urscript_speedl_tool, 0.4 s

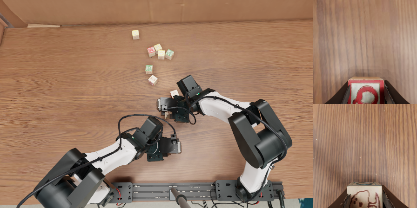R 25 882 273, -56 83 1, -1 -2 100, 29. L 16 882 131, 56 83 1, 2 -1 -100, 29. Camera 903, -3 94 34, 100 3 0

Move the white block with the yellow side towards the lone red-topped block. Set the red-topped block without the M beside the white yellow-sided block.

speedl(in_tool([0.001, 0.000, -0.001, 0.00, 0.00, -0.01]), a=5) # right
rq_move(255) # right
speedl(in_tool([0.000, 0.000, 0.000, 0.00, 0.00, 0.00]), a=5) # left
rq_move(255) # left
